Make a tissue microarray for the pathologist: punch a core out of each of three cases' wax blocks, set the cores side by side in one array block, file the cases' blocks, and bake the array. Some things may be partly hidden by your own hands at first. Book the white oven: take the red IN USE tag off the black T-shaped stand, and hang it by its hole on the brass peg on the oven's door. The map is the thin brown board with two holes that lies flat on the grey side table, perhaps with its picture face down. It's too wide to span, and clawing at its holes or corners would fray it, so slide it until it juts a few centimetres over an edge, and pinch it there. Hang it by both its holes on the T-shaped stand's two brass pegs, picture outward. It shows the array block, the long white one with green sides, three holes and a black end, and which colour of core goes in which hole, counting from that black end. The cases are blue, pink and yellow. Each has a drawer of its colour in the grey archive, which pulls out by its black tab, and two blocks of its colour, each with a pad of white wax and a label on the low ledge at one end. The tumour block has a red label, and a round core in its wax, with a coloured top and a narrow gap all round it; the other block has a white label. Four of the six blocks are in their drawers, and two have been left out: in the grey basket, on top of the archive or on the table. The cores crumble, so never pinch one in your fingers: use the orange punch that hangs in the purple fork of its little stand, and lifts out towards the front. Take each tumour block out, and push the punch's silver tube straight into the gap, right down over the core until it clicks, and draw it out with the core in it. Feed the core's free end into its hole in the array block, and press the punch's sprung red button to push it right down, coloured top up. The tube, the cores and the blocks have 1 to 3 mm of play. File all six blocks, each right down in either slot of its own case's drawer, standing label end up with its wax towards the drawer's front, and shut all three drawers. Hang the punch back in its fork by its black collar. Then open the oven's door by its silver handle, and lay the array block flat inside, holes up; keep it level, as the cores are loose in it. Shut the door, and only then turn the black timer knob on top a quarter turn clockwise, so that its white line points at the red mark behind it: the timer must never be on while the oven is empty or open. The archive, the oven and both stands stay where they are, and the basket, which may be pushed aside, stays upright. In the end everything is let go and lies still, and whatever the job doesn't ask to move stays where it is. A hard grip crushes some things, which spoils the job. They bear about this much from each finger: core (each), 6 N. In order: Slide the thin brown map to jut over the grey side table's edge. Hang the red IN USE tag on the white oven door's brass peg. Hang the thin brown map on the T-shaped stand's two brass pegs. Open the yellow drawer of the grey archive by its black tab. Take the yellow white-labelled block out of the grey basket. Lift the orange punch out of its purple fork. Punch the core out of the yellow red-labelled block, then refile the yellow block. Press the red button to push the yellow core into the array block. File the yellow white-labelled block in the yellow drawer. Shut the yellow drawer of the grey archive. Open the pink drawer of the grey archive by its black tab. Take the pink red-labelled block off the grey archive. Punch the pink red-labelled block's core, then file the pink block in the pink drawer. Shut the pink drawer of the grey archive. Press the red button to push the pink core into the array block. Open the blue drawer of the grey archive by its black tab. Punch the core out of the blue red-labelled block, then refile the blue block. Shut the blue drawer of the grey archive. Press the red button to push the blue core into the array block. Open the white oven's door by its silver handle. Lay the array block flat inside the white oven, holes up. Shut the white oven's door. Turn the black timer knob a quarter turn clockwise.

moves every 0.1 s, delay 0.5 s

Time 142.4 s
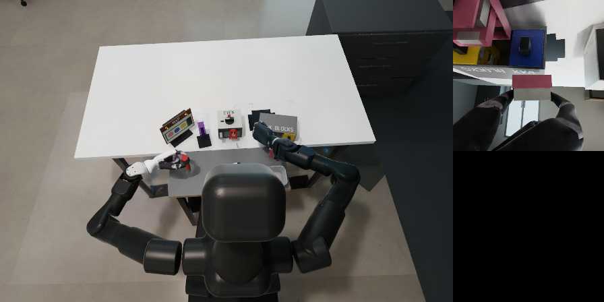C562 R537763413527554580404507528040e600722340 L453752369591501459541500591022e387744301

R438513461502498504490e450538505
R437519460501499505490e446543500 Le501504498
R437524459500501507490 Le502504498
R437526460500502508490
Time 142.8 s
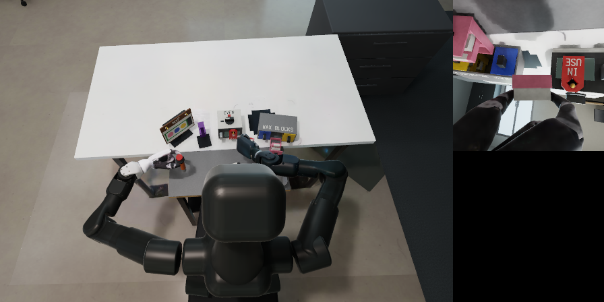C562 R519764399527553581404511525040e591727344 L448750368591501459541500591022e385742300

R439531463500504509490
R442534466500505509490e442556463
R453535472498504508490e454552458
R463538476496504506490
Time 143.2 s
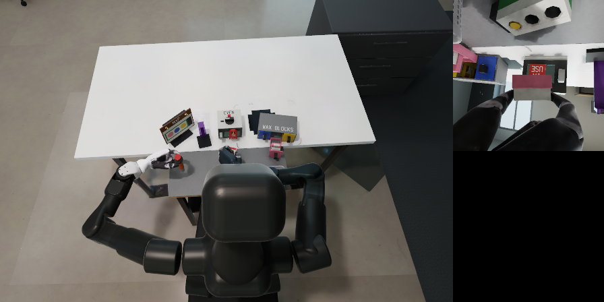C562 R499768387526549583404506527040e574739345 L446749368592501460540499592022e385742299

R479524485496502504490
R490510492497501502490e491511487
R496500497e498506493
hold
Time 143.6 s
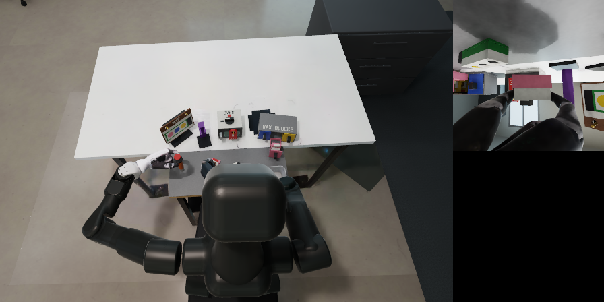C562 R480777377527547584406495533040e554754338 L446749368592501460540499592022e385743299

hold
R499498500
R499498500
hold
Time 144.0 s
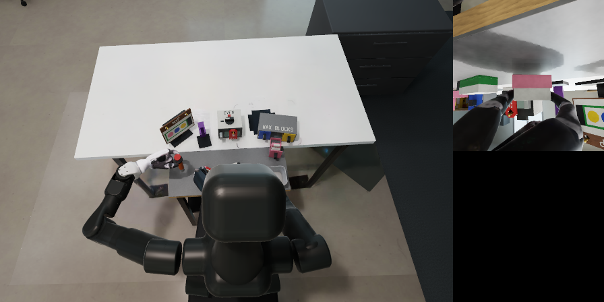C562 R474786373528551581407494537040e547763329 L446749368592501460540499592022e385743299

hold
hold
hold
R500503500502500499490
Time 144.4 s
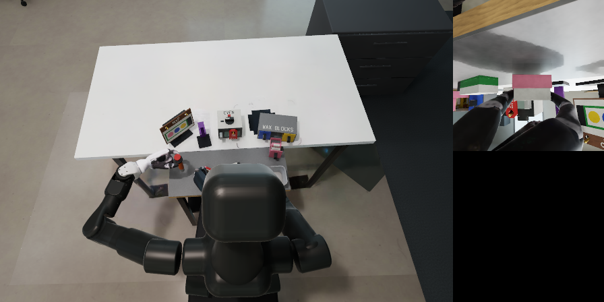C562 R474786373529551581407494537040e547764328 L446749368592501460540499592022e385743299

R499506500503499499490
R499507499
R501507499501500499490e499511487
R501507500502501498490e498513485
R501511497
R500508496
